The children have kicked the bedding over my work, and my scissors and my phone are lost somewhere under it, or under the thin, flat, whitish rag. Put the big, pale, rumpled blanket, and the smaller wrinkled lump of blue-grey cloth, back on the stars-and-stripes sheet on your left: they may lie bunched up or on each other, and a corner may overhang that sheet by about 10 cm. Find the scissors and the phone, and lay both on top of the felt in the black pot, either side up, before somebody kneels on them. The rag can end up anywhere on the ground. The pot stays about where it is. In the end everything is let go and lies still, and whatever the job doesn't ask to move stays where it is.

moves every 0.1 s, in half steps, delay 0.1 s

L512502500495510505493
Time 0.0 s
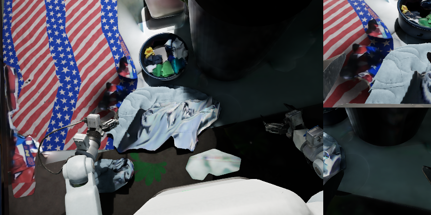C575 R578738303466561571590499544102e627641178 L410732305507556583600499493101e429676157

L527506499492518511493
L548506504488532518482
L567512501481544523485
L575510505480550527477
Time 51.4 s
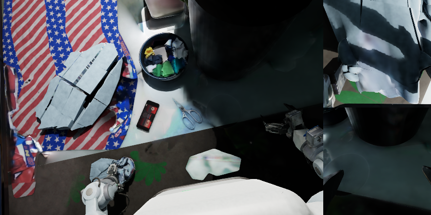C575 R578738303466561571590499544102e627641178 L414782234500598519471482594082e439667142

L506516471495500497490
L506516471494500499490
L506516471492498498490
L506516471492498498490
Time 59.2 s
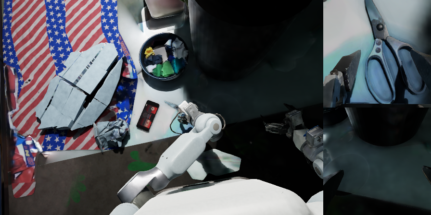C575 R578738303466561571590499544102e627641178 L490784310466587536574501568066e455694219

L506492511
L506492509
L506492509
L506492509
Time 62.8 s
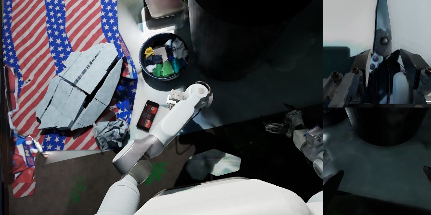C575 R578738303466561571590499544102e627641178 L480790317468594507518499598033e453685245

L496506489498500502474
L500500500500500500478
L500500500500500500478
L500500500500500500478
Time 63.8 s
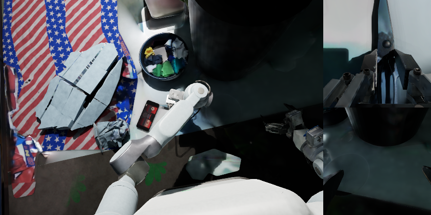C575 R578738303466561571590499544102e627641178 L480784316468594506519500598022e449684245

L495378544509520494490
L498372551512524490490
L490378559515534487490e387434546
L478380577518546489490
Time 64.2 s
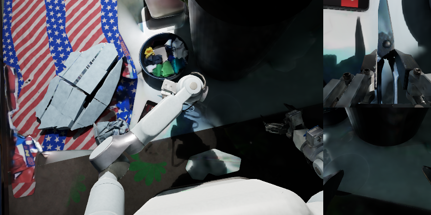C575 R578738303466561571590499544102e627641178 L479762323476596515533494594022e434679248

L484420578518552483490
L486454579518554481490
L473480572517554485490
L476488571518556489490
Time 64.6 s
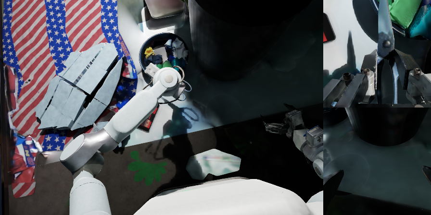C575 R578738303466561571590499544102e627641178 L476749338496595532564478573022e416670249

L474492566517556495490
L471496562516556503490
L472496558517556507490
L473496554516556511490
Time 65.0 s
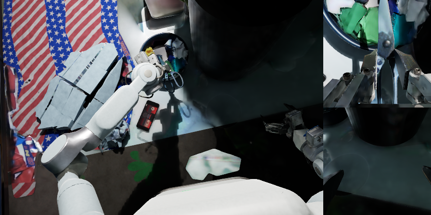C575 R578738303466561571590499544102e627641178 L473747351516590542588468536023e407663249

L471496551517554516490
L473494552517554516490
L474496548517554516490
L470498549519552518490
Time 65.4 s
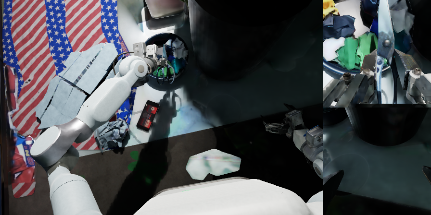C575 R578738303466561571590499544102e627641178 L470746361526585545596474493023e405654255

L468510557516552520490e512436560
L470518567517550518490e535442570
L462530576513534515490
L455546571506516511490
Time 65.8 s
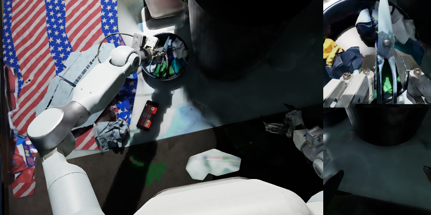C575 R578738303466561571590499544102e627641178 L468747373535583544588487455023e408645265

L467542551503504507490
L472528537
L478518516
L489510504
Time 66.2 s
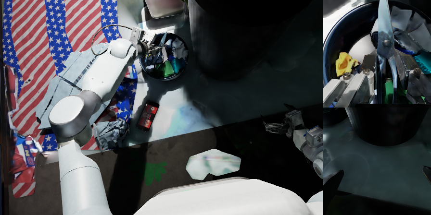C575 R578738303466561571590499544102e627641178 L463753382534583545587491451023e419646272

L494504499
hold
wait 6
L505520497500504500490
L507538495500510500490
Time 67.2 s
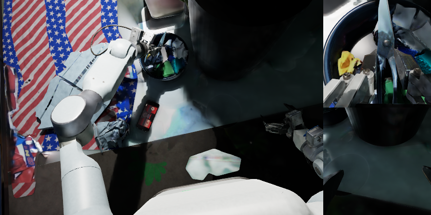C575 R578738303466561571590499544102e627641178 L462755383534583545586492450023e422647273

L506558493500510500490
L499562496500508500490
L491552496
L484538501
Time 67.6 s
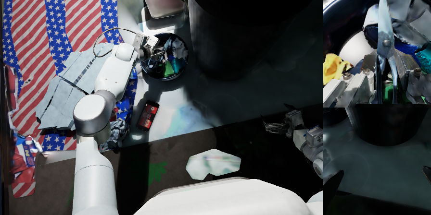C575 R578738303466561571590499544102e627641178 L466765381539582542582490444023e433652275

L483526503
L484526501
L484516499499498504522
L486510497500500502522
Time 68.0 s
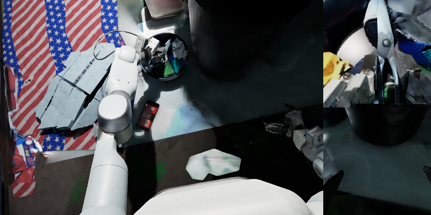C575 R578738303466561571590499544102e627641178 L465769382538582543582491444023e446656275

L494506499498500500519
L498504500498500500506
hold
hold
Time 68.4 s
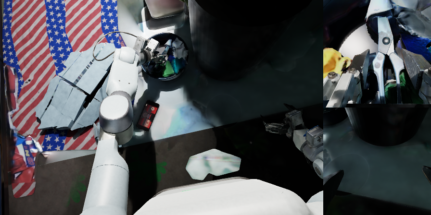C575 R578738303466561571590499544102e627641178 L464770381537583543583492444043e444656275

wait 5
L497478495
L492456490
L496416481e332442472
L515398475503504496500
L516402452503502496513
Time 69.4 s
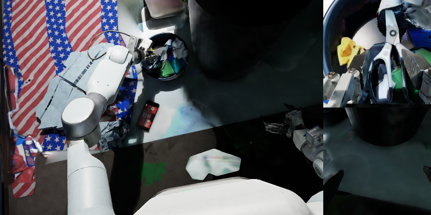C575 R578738303466561571590499544102e627641178 L457761378534584543584493447043e421649271

L504412431500500500513
L494458397495498503530
L500492380495496503523
L496522360493492505529
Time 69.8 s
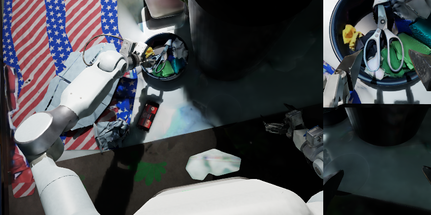C575 R578738303466561571590499544102e627641178 L453750361529585543587495451073e398641257

L492526358493492507518
L493524362493492507516
L493522364493492505508
L490532365493492505505
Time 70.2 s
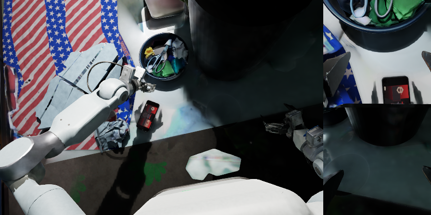C575 R578738303466561571590499544102e627641178 L448755337521589541590499457093e388642243

L488540369495490505500
L492570388495494503500
L494596407
L489600434
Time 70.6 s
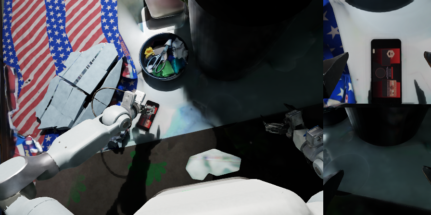C575 R578738303466561571590499544102e627641178 L445768313516590540593500462096e384645231

L488594451
L491566472
L492546480
L495520493
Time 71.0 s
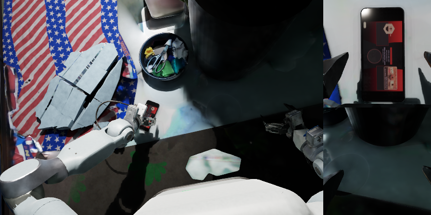C575 R578738303466561571590499544102e627641178 L443782305516591539593500463096e386650230

L500506498
hold
hold
hold
